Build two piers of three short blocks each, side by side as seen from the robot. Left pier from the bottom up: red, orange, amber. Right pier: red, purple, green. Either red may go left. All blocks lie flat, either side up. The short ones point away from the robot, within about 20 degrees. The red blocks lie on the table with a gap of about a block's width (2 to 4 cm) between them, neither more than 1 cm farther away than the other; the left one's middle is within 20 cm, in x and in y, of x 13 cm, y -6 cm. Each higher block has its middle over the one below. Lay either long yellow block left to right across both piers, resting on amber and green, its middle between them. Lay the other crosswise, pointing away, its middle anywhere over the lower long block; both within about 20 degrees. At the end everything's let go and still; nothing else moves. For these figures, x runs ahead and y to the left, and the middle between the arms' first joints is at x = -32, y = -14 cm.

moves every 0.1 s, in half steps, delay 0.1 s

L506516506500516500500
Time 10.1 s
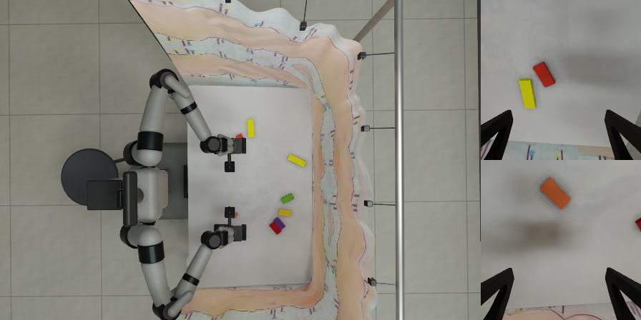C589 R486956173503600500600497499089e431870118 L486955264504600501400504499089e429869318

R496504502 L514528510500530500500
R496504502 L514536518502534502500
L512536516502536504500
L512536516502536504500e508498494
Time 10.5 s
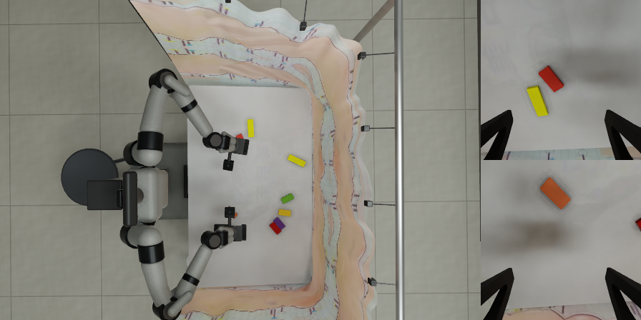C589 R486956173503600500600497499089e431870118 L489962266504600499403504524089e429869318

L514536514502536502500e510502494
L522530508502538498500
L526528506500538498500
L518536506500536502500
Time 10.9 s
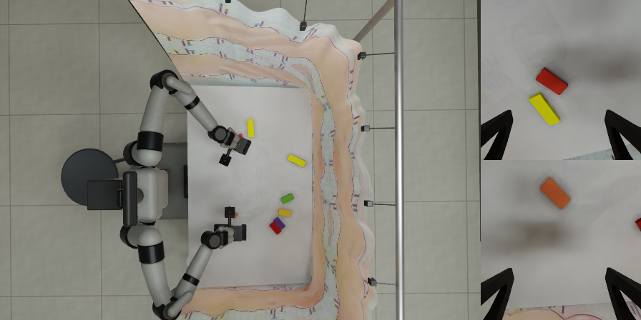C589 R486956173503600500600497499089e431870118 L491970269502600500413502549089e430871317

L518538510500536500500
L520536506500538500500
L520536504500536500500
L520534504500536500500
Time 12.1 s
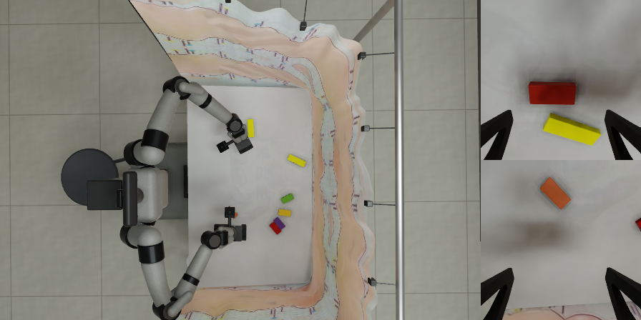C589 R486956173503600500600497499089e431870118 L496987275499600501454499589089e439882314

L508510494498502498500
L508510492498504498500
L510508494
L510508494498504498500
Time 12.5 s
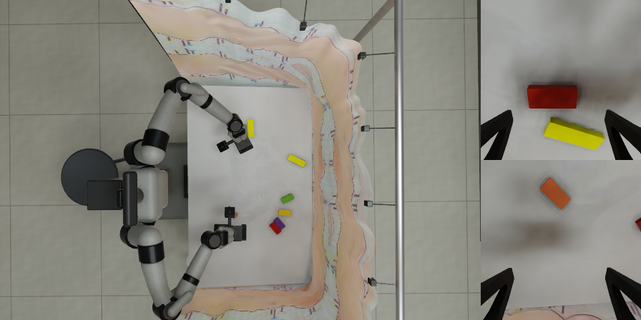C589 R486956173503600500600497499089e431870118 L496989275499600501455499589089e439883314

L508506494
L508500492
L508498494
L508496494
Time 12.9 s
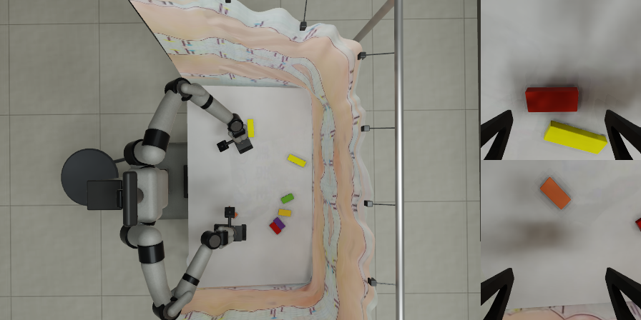C589 R486956173503600500600497499089e431870118 L496991275499600501456499590089e440884313

L508496494
L508496494
L506498494
L504498496
hold
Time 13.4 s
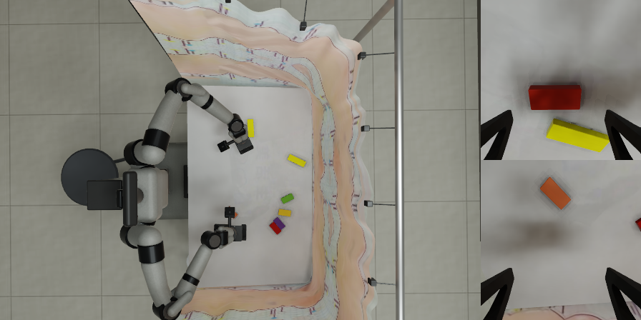C589 R486956173503600500600497499089e431870118 L497990274499600500456500590089e440885313

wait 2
L502514496
L502528494
L498532496
L498526498
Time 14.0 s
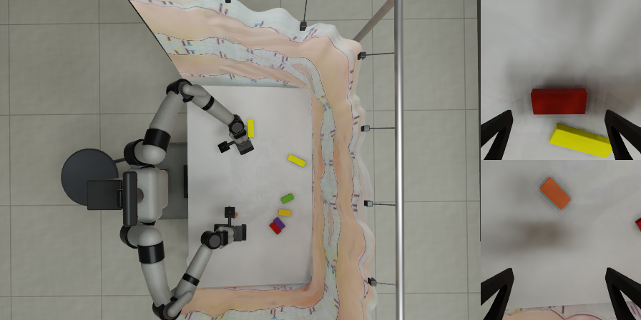C589 R486956173503600500600497499089e431870118 L496994273499600500457500590089e441887312

L502522500
L502522500
L500514502502498500460
L502506502502498500460
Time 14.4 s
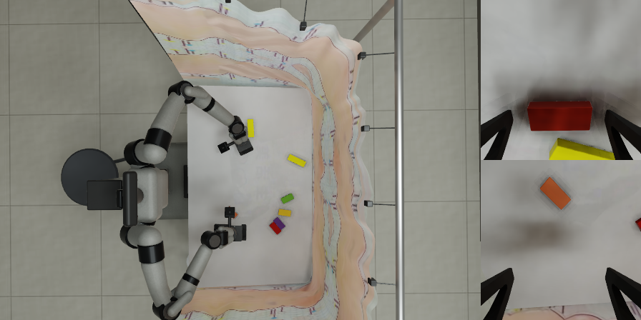C589 R486956173503600500600497499089e431870118 L496998273499600500457500590075e442890311

L502500504502498500460
L502500504502498500460
L500500504502498500460
L500500504500498500460
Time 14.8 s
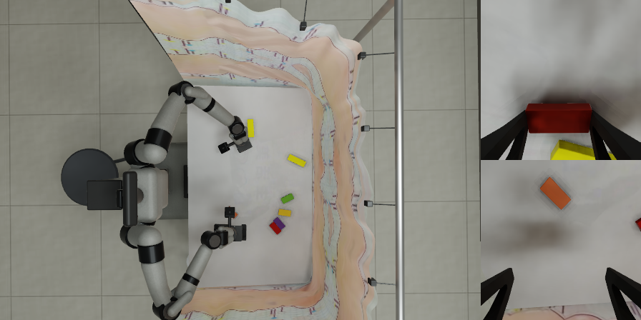C589 R486956173503600500600497499089e431870118 L497998273500600500456500590057e442890311

L500484504
L498468502
L508452482502484500490
L516442462502468500490
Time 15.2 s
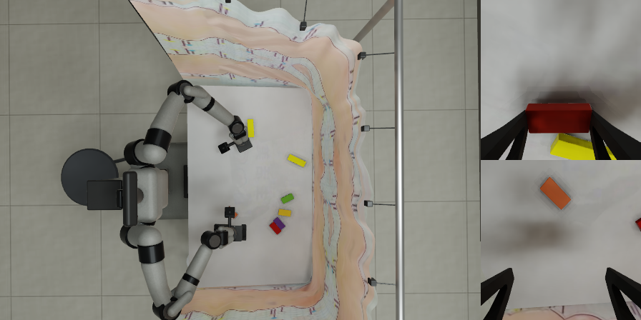C589 R486956173503600500600497499089e431870118 L498993272500600500452500587057e442888312

L510464470500478500490
L502488494500494500490
L498502512
L496502510
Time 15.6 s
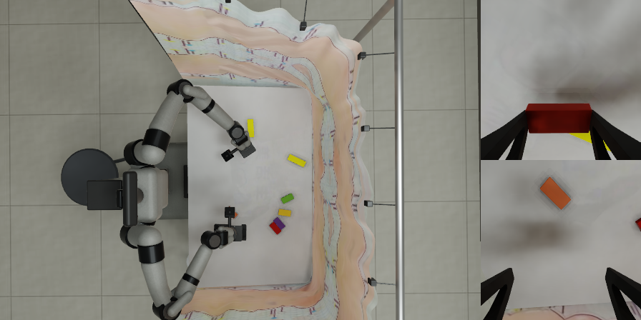C589 R486956173503600500600497499089e431870118 L500988266501600499444501583057e442885312

L496502508
L496502506
L498502504
L498502504
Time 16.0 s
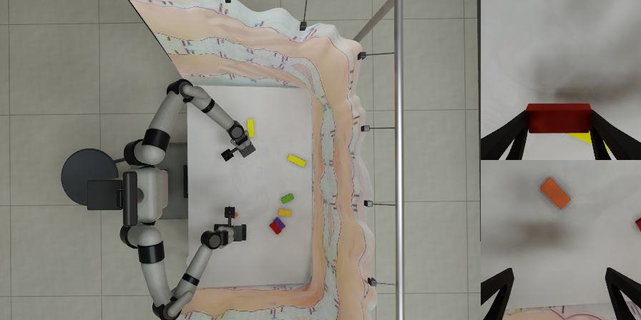C589 R486956173503600500600497499089e431870118 L500988267501600499444501583057e441885312

hold
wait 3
L508496474500486502490
L518492448500472502490
L525494420496468500490
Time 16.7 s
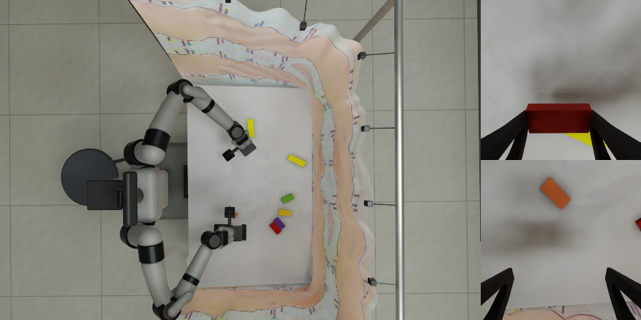C589 R486956173503600500600497499089e431870118 L501988267499600502434498575057e443887311

L523496408496468498490
L516498440496480500490
L516498438496480500490
L522500432498470500490
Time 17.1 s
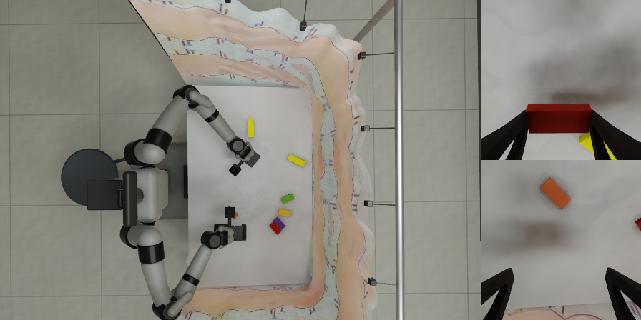C589 R486956173503600500600497499089e431870118 L505988255500600502420499561057e447892307

L514498438496480500490
L514500436496482500490
L522502436498468500490
L518500438496480498490
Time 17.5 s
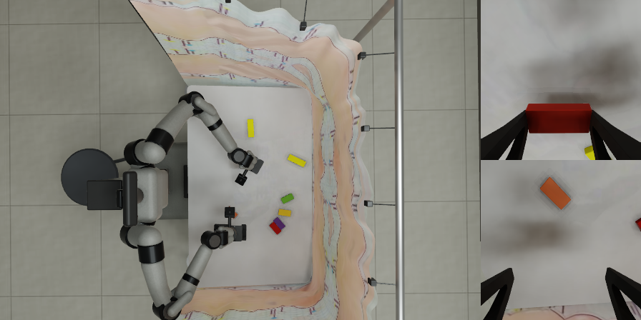C589 R486956173503600500600497499089e431870118 L509989245500600502409499542057e452898300

L514500434496482500490
L520504432498470500490
L516500442496480500490
L514500434496482498490
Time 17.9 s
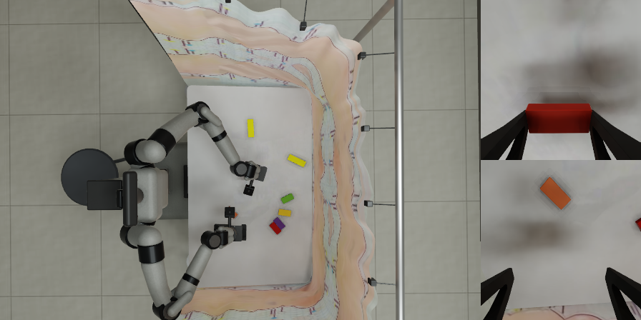C589 R486956173503600500600497499089e431870118 L512990233499600501404499528057e456904292

L522506438498472498490
L516504440496480500490
L512504446496486500490
L516506460498482498490
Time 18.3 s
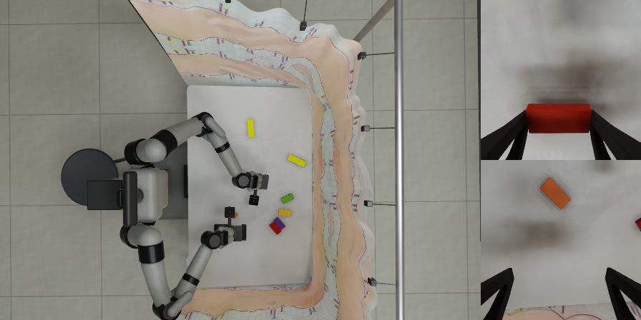C589 R486956173503600500600497499089e431870118 L515992225499600501401499512057e459909282

L514508460498484498490
L512504460498488498490
L512500470498492496490
L510504480498496496490
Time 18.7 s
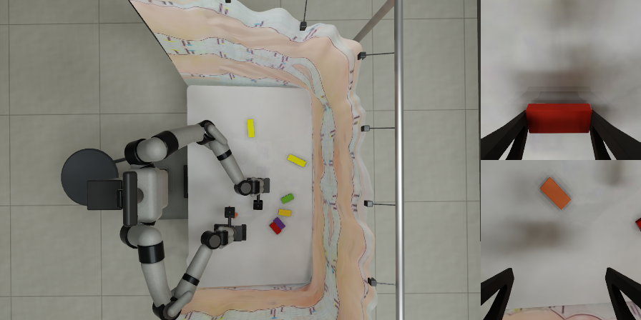C589 R486956173503600500600497499089e431870118 L516994220498600501400498502057e461912276

L510508488
L508508492
L508506492
L508504488498500496490
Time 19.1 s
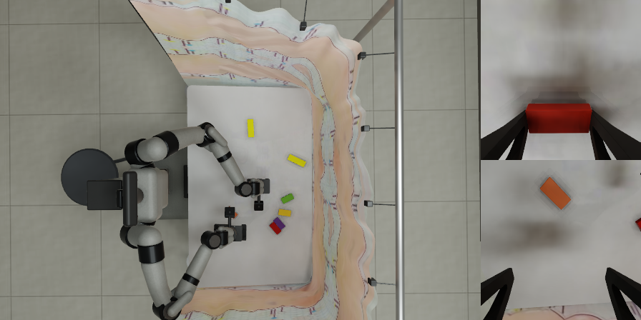C589 R486956173503600500600497499089e431870118 L516997220498600501400498500057e461914274

L510506488
L510502488
L508498490
L504498492
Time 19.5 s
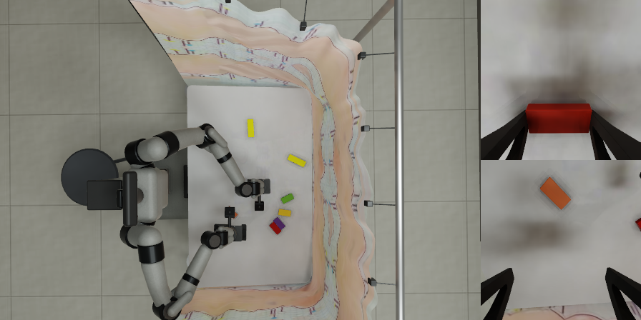C589 R486956173503600500600497499089e431870118 L517998219498600501400498499057e461914273

L504498492
L504498492
L506498492
L504500494
L502498494
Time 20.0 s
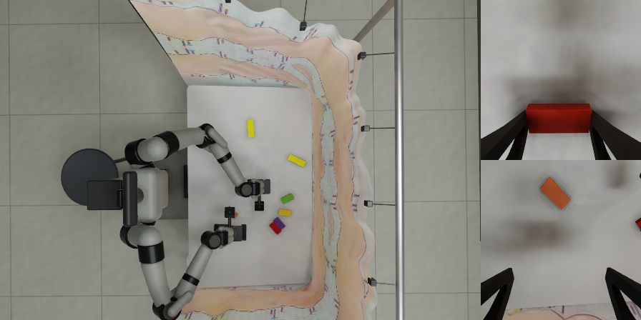C589 R486956173503600500600497499089e431870118 L517998219499600501400499500057e461915273

L502498496
hold
hold
hold
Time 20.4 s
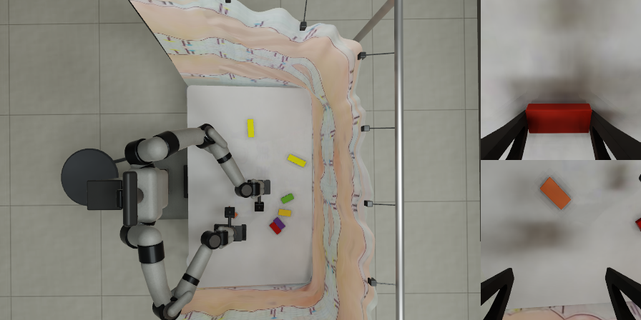C589 R486956173503600500600497499089e431870118 L517998218499600500400499500057e461915273

hold
hold
L502500500500498500517
L500500500500498500517
L500500502500500500515
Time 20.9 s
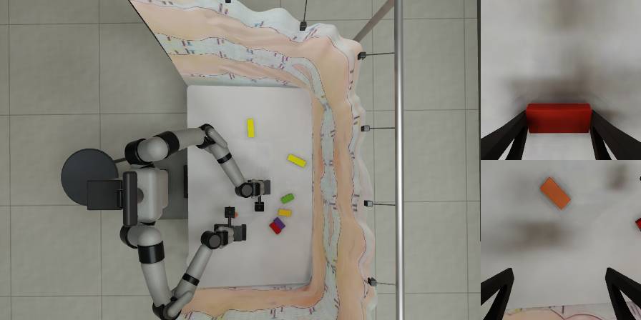C589 R486956173503600500600497499089e431870118 L518997218500600500400500500071e461915273

hold
hold
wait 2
L500476504500498500500
L500454508500496500500
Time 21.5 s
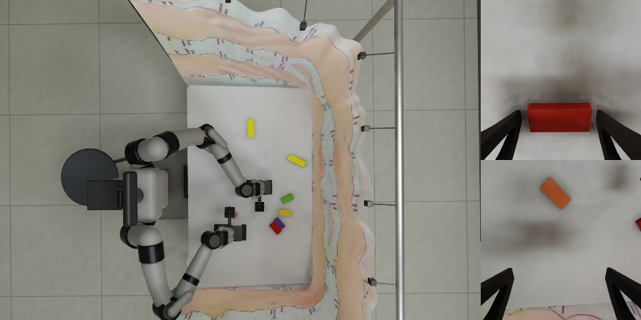C589 R486956173503600500600497499089e432871118 L517997218500600500400500500072e461914274

R526514496502512500500 L502448530500488500500
R550526494504524498500 L502458550502482502500
R564538490504532498500e544540516 L500472564502480504494
R558542498506530502500e544542520 L502474562502482502494
